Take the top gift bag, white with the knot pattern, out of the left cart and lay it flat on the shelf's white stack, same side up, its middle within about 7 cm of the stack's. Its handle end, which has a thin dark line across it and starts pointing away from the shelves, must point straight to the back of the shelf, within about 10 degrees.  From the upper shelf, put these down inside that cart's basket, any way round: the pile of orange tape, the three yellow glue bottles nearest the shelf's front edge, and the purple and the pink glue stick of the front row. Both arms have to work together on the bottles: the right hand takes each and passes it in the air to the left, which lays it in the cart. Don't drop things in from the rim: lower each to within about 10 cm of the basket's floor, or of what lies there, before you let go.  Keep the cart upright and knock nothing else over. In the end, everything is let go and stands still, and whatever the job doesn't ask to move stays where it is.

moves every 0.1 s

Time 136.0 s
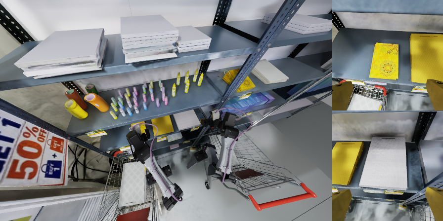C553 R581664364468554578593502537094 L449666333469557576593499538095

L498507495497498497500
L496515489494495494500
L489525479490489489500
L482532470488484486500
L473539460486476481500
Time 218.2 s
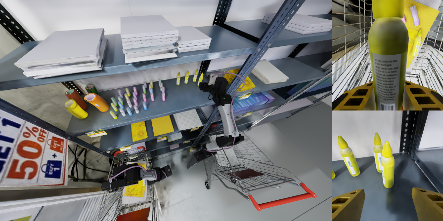C553 R576618417488523597599500512060 L411763260490599507595508529028

L511591488497506498500
R500502501 L513592492499506498500
R499503501 L515592495501506497500
R499503501 L514588496501505497500
R499502500 L512583496502504497500
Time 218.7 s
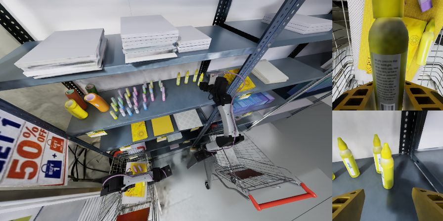C553 R576618417489523597599500511060 L415801257494600506597505524028

L512573498502503497500
L515566500502502496500
L519551503503502495500
L522541505503502494500
L524528506503501493500
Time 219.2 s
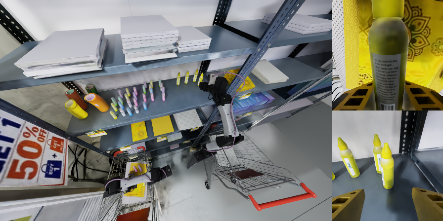C553 R576618417489523597599500512060 L413823255491599505597508522028

L524521507504501492500
L525514507504501492500
L527511507504501491500
L529509508504500491500
L530509508504500490500
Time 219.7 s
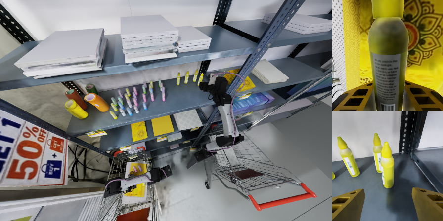C553 R576618417489523597599500512060 L412825255489599505597510522028

L531509509504500490500
L531509509504500490500
L529507508504500491500
L521504506503500493500
L511501505503501496500
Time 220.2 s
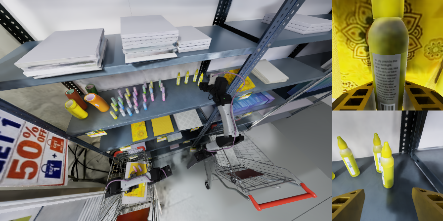C553 R576618417489523597599500512060 L418827256496600506597502522028

L504500504
L501500503
hold
hold
hold
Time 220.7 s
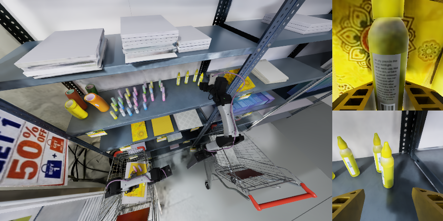C553 R576618417489523597599500512060 L419827257497600508598501521028

hold
hold
R500499505 L500500499499499500523
R499499510502500500500 L500500500499499500523
R497500520 L500500499499500500515
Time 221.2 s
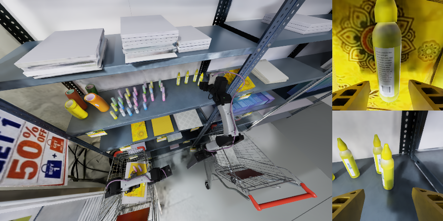C553 R576618418489523597599500512060 L419827257497600509598501521050

R496502529
R494502538 L501495500500500500500
R493502541 L503490500500499499500
R494502539 L505474501500498497500
R495501536502500500500 L503459501500498497500
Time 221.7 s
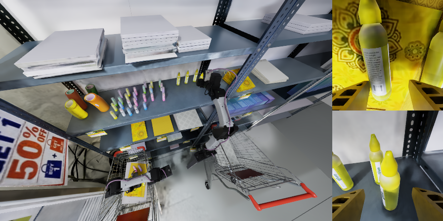C553 R574621432488525596599500512060 L423826258501600509598497521050

R497499530 L498436501500497497500
R498498525 L494423501499496498500
R499500518 L497414503499496497500
R500499513 L502411505499495495500
R501498508502500500494 L505410507499495493500
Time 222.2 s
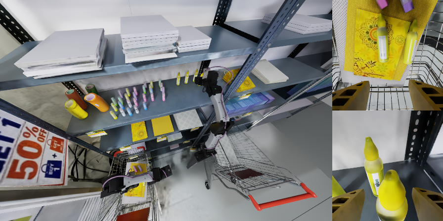C553 R572623441488525596599500512059 L422794258503599510596495526050

R501496505502500500494 L508409509499495492500
R501496504502500500488 L504410510500494495500
R502497504502501500488 L504411511500493496500
R502499504501501500488 L501415520502491499512
R502500504501501500488 L496418528503490502512
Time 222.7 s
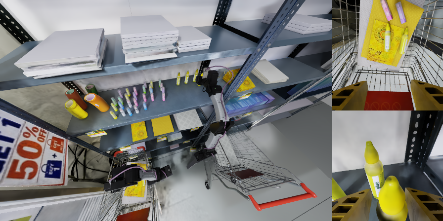C553 R572622441488524596599500512039 L418759262499600509595498532058

R501500503501500500488 L491422540506490506507
R501499502501500500488 L489424548509490509500
R501500499499500500488 L496427555512490510500
R500501497497499500488 L501427558514490510500
R497492491498497500488 L509427559517490509500
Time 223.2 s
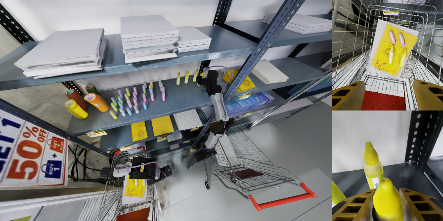C553 R572622442488524596599500512027 L415731281485597519592507539062

R494482484500494500488 L514426558518490509500
R489478466501489500494 L523427556520491508500
R484479452501485500494 L530427554521492507500
R480488430499481500494 L538428550523494505500
R477491412499478500504 L543428547525495504500
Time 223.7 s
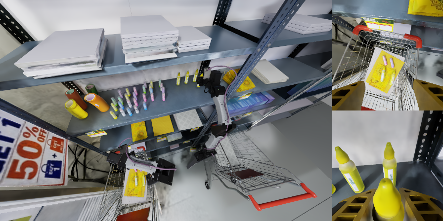C553 R568618430476525594597502525027 L426706302474588539589506545062

R475493402500476500500 L547427545528498504500
R472494401501474500500 L549425545531501505500
R471499406500474500500 L548424550536508505500
R471506410498474499500 L546423555540514506500
R471507413498475499500 L546428558542521505500
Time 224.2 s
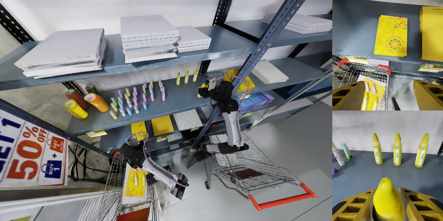C553 R560614394450522584586502551027 L446682320476566571593495536062

R472507413499475499500 L547429560544526505500
R467504418502472499500 L554434553543532503500
R463503424504470499500 L560436546542536502500
R451509439504464499500 L568435531540539502500
R442517452503460499500 L576436519538542502500
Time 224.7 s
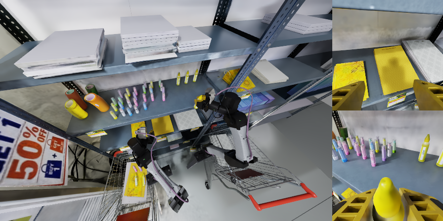C553 R545613364422517560561498579027 L468666338514528595598482491062

R434527462502457498500 L580441503535543503500
R430532469502456499500 L581447491533543504500
R432536467502457499500 L573457482528539504500
R436536461502458501500 L565465477524535504500
R447534458502462501500 L548473479518526505500
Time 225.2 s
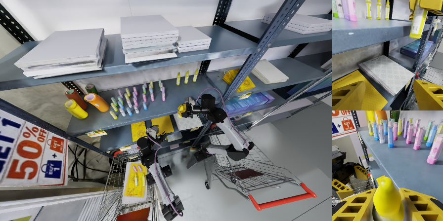C553 R519630355404524515516502599027 L494656337557502582582488444062

R458528455502466503500 L534480482514518504500
R473518464502475503500 L520482486512510504500
R482514472501481503500 L511486490510505503500
R493506482502489502500 L507487493509502503500
R498502487502493502500 L505488494508501503500
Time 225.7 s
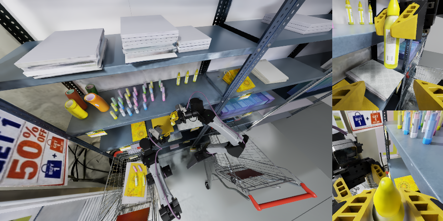C553 R507639344404523486486503599027 L501653334569497572572492431062

R501500490501495502500 L505488494507500503500
R502500492501496501500 L504489495507500503500
R502502492500496501500 L503490496506500503500
R502502492500496500500 L501493498504499502500
R502502493500497500500 L500496500
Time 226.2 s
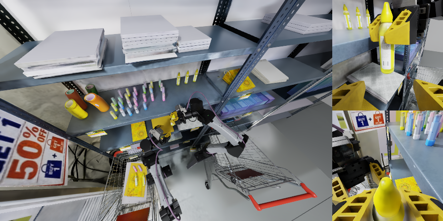C553 R506639343404522483483502599027 L502651333570495571571498430062

R503500494 L500497500
R502500496 L500498500
R502500497
R502500498
hold
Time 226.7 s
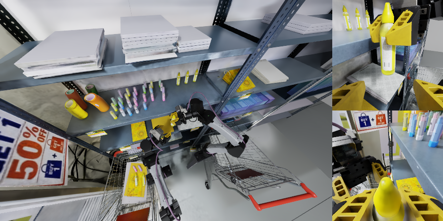C553 R507639341404522482482501598027 L503651333570495572572498430062

hold
hold
hold
hold
hold
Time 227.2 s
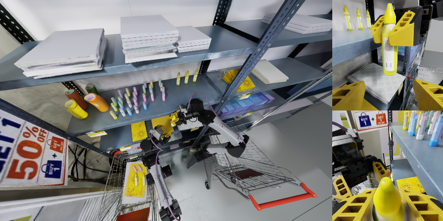C553 R507639341404522482482501598027 L502651333569495572572498431062

hold
hold
hold
L499499506501497500500
L498499513502493500500
L504497519502493500500
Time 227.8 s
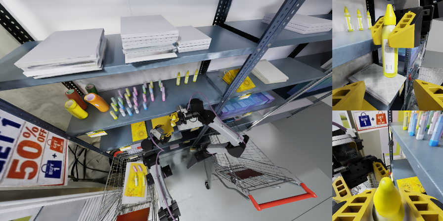C553 R507639341404522482482501598027 L504650334568494573573499432062

L509497524502494500500
L516498527500497500500
L520500529499498500500
L518500526499498500500
L515500523500498500500
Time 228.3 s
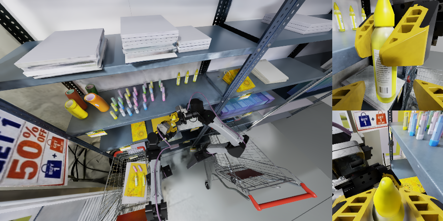C553 R507639341404522482482501598027 L513651342571496571571497429062

L509498517
L506497512502498500500
L502495507503498500494
L499494505503499500494
L499493503504499500488
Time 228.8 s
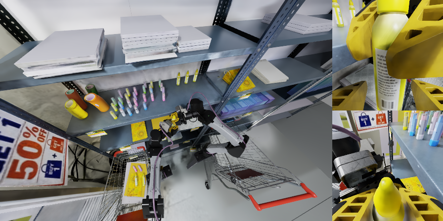C553 R507639341404522482482501598027 L516652346570498572572495430055

L499493502504500500488
L499495502503500500488
L500495502503500500488
L500496501503500500488
L500497500502500500488
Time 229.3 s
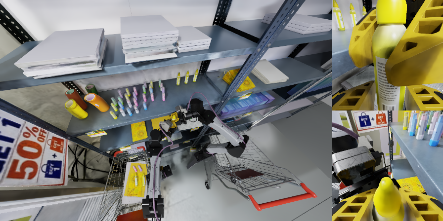C553 R507639341404522482482501598027 L516651346570496572572497430032

L500498500501500500488
L499500501500500500488
L499500501500499500488
L499500500500500500494
L500499500500500500494
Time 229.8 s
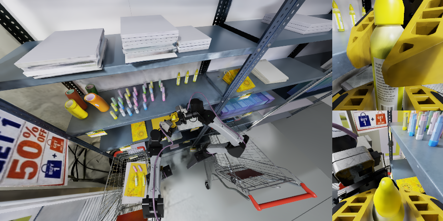C553 R507639341404522482482501598027 L516651346570496572572498430028

L499500501500500500494
L500500500500500500504
R500500500499500500520
R500500500499500500520
R500500500500500500513
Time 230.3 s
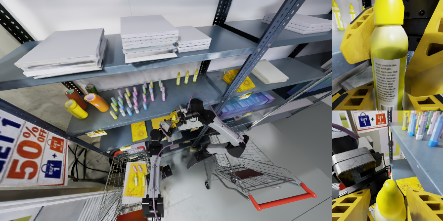C553 R507639341404522482482501598045 L516651346570496572572497430028

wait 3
R505502497499498499500 L502500497500501500500
R511503494498495498500 L503500496500503500500
R521501494498495498500 L500504489499504500500
R529497497499496499500 L498508482498505500500
R533490500501498501500 L488517474497503501500
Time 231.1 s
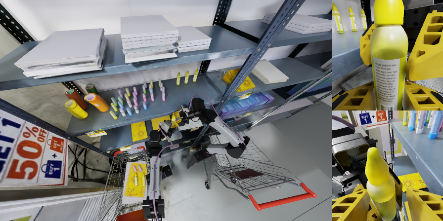C553 R512641343405524480481505598046 L515650344570495571571499430028

R534484500502499502500 L480530470494501502500
R527483502503500503500 L464541477490493504500
R520486499503499502500 L453547487488486506500
R511491495502498502500 L440550498484479507500
R506493494501497501500 L433556505479475507500
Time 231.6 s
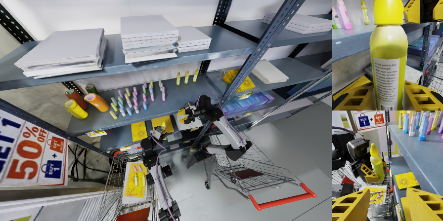C553 R521637345404522483483503599046 L494658338551503586586504449028

R504494494 L430557499476473507500
R503494495 L430552493475473507500
R502494497 L433549479474473507500
R502494497 L437551469472474505500
R501495498 L445552455470476502500
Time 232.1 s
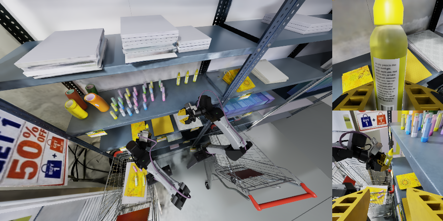C553 R521636344404522482482502598046 L462673333509532594599505489028

R501498499 L453552445469478499500
L461546435469479497500
L467541430470480495500
L467539431471483494500
L465539434473485493500
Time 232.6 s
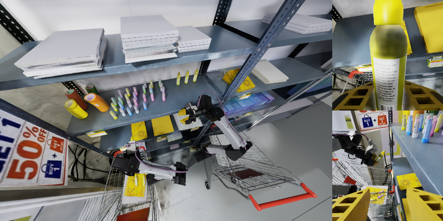C553 R521636344404522481481502598046 L438686308476563574597509524028

L461546443474490492500
L458550449475494491500
L456555454476497491500
L453555454476498493500
L455558453477499494500
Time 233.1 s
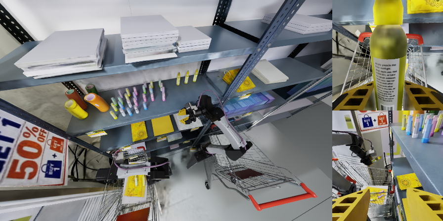C553 R521636344404522481481502598046 L419704290478584550595507531028

L458561451477499494500
L465565449477500493500
L470567448478500492500
L473569448479501492500
L476571449480501493500
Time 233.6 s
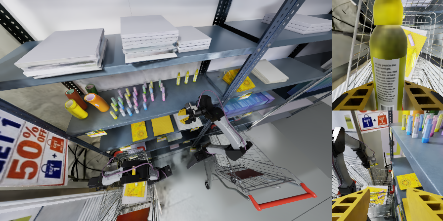C553 R521636344404522481481502598046 L401733269485597521595508530028

L480574454482501495500
L483576459485501498500
L489579468489502501500
L494582476492503504500
L504588485495503504500
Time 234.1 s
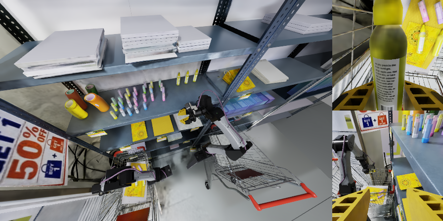C553 R521636344404522481481502598046 L393764255483598505595515526028

L511592492497504504500
L516593495498503504500
L517592496499503504500
L519588497500502503500
L520586498
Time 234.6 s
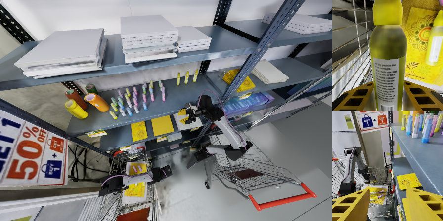C553 R521636344404522481481502598046 L398797253480598503596519522028

L517575499501502501500
L515565501
L515550503502501498500
L516540504503500497500
L519528505504500495500
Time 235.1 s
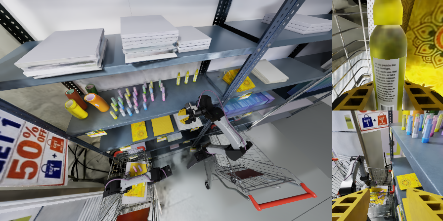C553 R521636344404522481481502598046 L398822252475597501595524520028

L522522506504500494500
L526516508505500492500
L527514509505500492500
L528512509505500492500
L529512510505500491500
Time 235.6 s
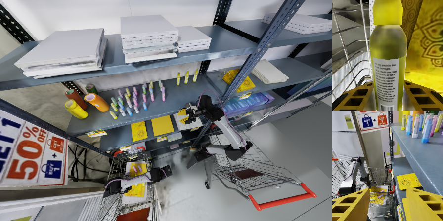C553 R521636344404522481481502598046 L396824251473596500594527520028

L530512510505500491500
L530512510505499491500
L528511509505499491500
L522508508504500493500
L512503505503500496500
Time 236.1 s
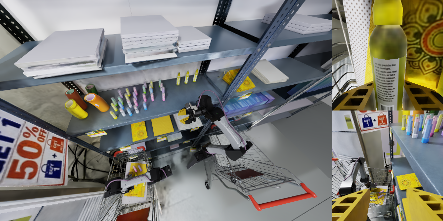C553 R521636344404522481481502598046 L403827253480598504596519521028

L504500503
hold
L498499500
L498499499
L498499499
L498499499
L498499499
L498499499
L498499499
L498499499
L498499499
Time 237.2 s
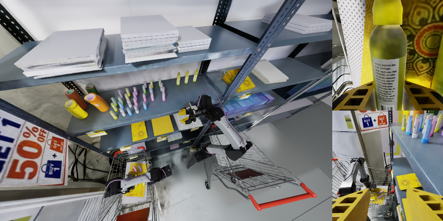C553 R521636344404522481481502598046 L404828254481598505596518521028

L498499499500500501523
L498499499500500501523
L498499499499500501515
hold
hold
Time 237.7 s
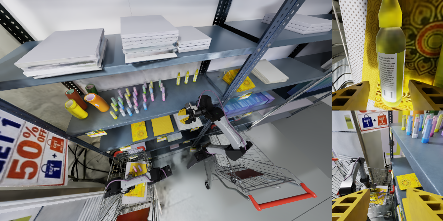C553 R521636344404522481481502598046 L404827253480598505596519521050

hold
L502495501500500499500
L504491501500500498500
L507478502501499495500
L506465502501499494500
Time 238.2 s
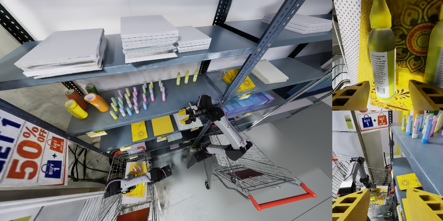C553 R521636344404522481481502598046 L407825254483598506596516521050

L505445503501498492500
L507433504501497490500
L507421505501496488500
L510416506502496486500
L512413508502496484500
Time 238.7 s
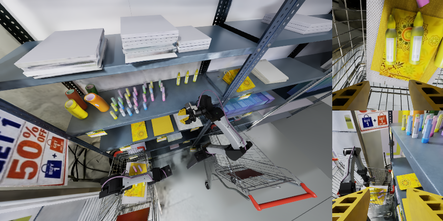C553 R521636344404522481481502598046 L405795254489599507596509525050

L516413510502496483500
L516414512502495484500
L513414513503494485500
L504414516504491490540
L496414520505489495540
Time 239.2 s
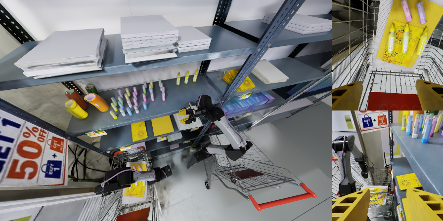C553 R521636344404522481481502598046 L401761257495599509595502531079

L496415529508487500526
L496416536511485503506
L500417542514484505500
L501417545516484506500
L506417546518485507500
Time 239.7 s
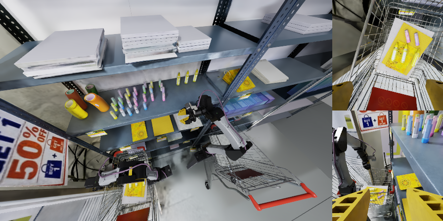C553 R521636344404522481481502598046 L397728269482597519588508546094

L510417547519485507500
L518418547520486507500
L524418546521487506500
L531420545522488505500
L535421543523489505500
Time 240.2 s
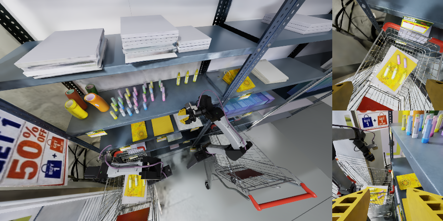C553 R521636344404522481481502598046 L403701284468589533580507559094

L539423541523491505500
L540423538523492506500
L533421535522493508500
L526419533521494510500
L514416531521496512500
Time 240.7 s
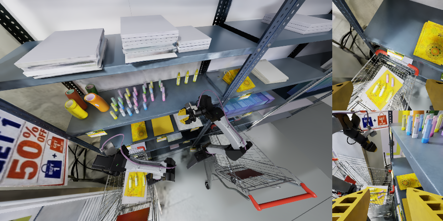C553 R521636344404522481481502598046 L416668298452571551574502567094

L506413530521496513500
L501409529521497514500
L500406528521498516500
L499402527523499518500
L498401526524499520500
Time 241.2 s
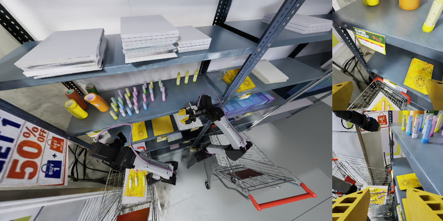C553 R521636344404522481481502598046 L418634309439546564572499569094

L495409530526500519500
L491416534527501519500
L480438540527501515500
L471453544526500512500
L462472548524500508500
